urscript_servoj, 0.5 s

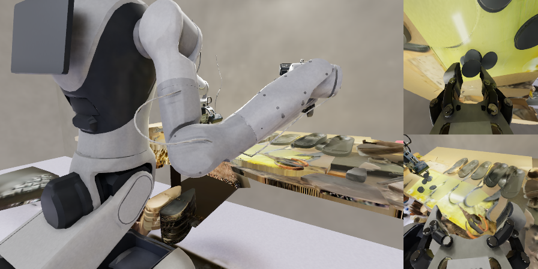R joints -106 -69 149 -117 -13 -47 76, 352 -444 193, 88 37 -30, 37 -93 -5, 126. L joints -8 -99 52 -51 13 -45 -23, 526 10 41, 13 -5 -99, -94 31 -14, 39. Camera -410 -588 235, 83 54 -17, 54 -84 -1
servoj([-1.8559, -1.1998, 2.6077, -2.0470, -0.2324, -0.8242, 1.3203]) # right
rq_move(0) # right
servoj([-0.1362, -1.7353, 0.9062, -0.8873, 0.2277, -0.7775, -0.4066]) # left
rq_move(175) # left

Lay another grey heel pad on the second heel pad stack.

servoj([-0.2554, -1.6477, 0.7919, -1.0454, -0.0519, -0.5942, -0.6993]) # left
rq_move(207) # left
